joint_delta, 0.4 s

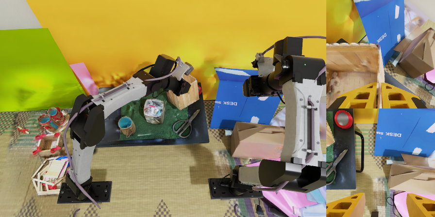R joints -11 76 98 -85 -4 -10, 268 -351 492, 47 -2 -88, 0 -100 2, 43. L joints -43 120 104 -21 22 -3, 388 -135 381, 29 -77 -56, -82 -50 27, 2. Camera -153 -20 1021, 56 0 -83, -2 -100 -1

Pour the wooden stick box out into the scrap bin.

R500500500500500500501 L484474392582386637498
